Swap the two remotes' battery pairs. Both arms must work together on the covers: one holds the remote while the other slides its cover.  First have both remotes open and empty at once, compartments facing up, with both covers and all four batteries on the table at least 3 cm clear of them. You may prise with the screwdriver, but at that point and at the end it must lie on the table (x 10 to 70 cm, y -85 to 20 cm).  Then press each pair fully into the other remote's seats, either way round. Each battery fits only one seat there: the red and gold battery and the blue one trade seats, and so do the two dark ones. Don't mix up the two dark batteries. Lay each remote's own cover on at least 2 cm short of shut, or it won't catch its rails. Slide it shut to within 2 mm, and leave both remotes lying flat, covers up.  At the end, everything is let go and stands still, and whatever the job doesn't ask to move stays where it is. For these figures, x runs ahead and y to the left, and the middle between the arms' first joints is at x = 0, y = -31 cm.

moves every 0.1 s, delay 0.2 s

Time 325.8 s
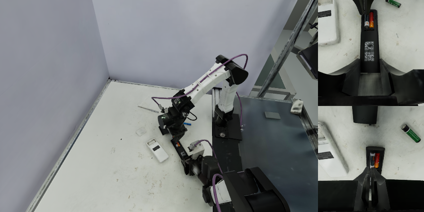C546 R520699377489598515591504541000 L533705356461538584591499542040

L501530478486498497490
L501530478486498497490
R501504500 L500530478486498497490
R502507500501500497500 L501530478486497497490
R502508500501500497500 L501530478486497497490
R503510501502500496500 L501530478486498497490
R503511501502500496500 L500530478486498497490
R503509501502500496500 L501530478486498497490
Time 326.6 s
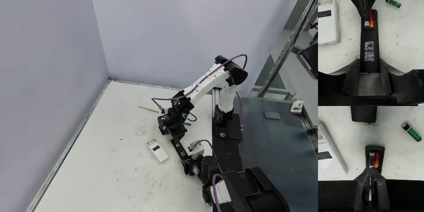C546 R521701377491598516591502541000 L533705356461538584591499542040

R503510501502500496500 L501530478486497497490
R503510501502500496500 L501530478486498497490
R503509501502500496500 L500530478486497497490
R503510501502500496500 L501530478486498497490
R504511501502500496500 L501530478486498497490
